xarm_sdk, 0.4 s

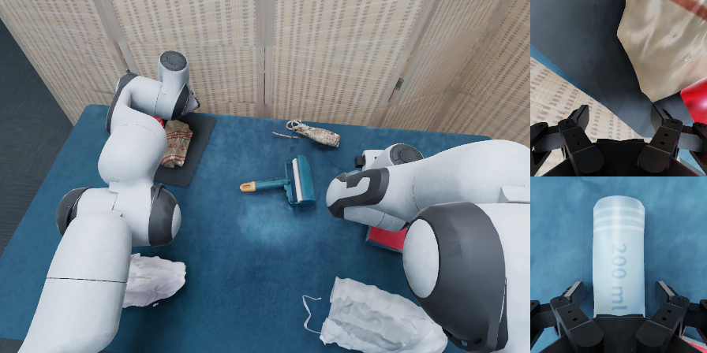R 564 -255 28, 20 2 -98, 10 -100 0, 80. L 864 399 24, 29 30 -91, -73 69 0, 70. Camera 116 -18 853, 52 6 -85, 11 -99 0
right.set_servo_cartesian([564.1, -255.3, 28.3, -179.8, -11.8, 5.5])
right.set_gripper_position(798)
left.set_servo_cartesian([863.6, 399.1, 23.9, 179.8, 24.7, -133.6])
left.set_gripper_position(699)

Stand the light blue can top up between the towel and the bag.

right.set_servo_cartesian([562.2, -255.4, 29.3, -179.8, -11.8, 5.5])
right.set_gripper_position(257)
left.set_servo_cartesian([860.2, 397.0, 23.2, 179.8, 24.7, -134.5])
left.set_gripper_position(700)
